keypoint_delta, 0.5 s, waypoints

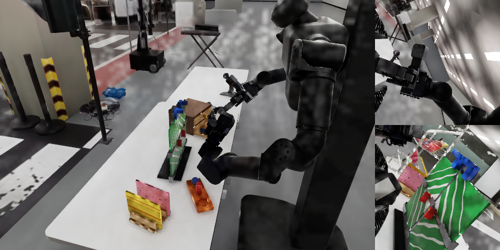R 185 576 1160, -68 19 -70, -36 75 55, 39. L 161 515 999, 35 -10 93, 87 40 -28, 57. Camera 797, 0 50 87, 100 0 0

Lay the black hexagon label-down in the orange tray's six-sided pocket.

R470510438550424492562360436 L500500499504501499496498502
